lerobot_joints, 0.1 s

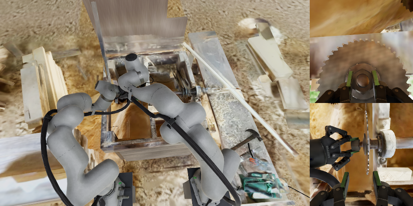R joints 49 42 -22 -74 15 115 26, 624 104 173, 4 0 -100, 4 -100 0, 50. L joints 37 60 -46 -101 -17 144 -67, 651 126 10, 3 -76 -65, 100 4 0, 38. Camera -89 15 1230, 49 -3 -87, -7 -100 -1
{"right_j1.pos": 49.0, "right_j2.pos": 42.2, "right_j3.pos": -21.7, "right_j4.pos": -74.1, "right_j5.pos": 14.5, "right_j6.pos": 115.2, "right_j7.pos": 26.3, "right_grip.pos": 55, "left_j1.pos": 37.3, "left_j2.pos": 60.2, "left_j3.pos": -45.9, "left_j4.pos": -101.1, "left_j5.pos": -17.2, "left_j6.pos": 143.9, "left_j7.pos": -67.4, "left_grip.pos": 42}

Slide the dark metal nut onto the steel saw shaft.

{"right_j1.pos": 49.0, "right_j2.pos": 42.2, "right_j3.pos": -21.7, "right_j4.pos": -74.1, "right_j5.pos": 14.5, "right_j6.pos": 115.2, "right_j7.pos": 26.3, "right_grip.pos": 56, "left_j1.pos": 37.4, "left_j2.pos": 60.1, "left_j3.pos": -46.0, "left_j4.pos": -101.2, "left_j5.pos": -17.3, "left_j6.pos": 144.1, "left_j7.pos": -67.5, "left_grip.pos": 0}
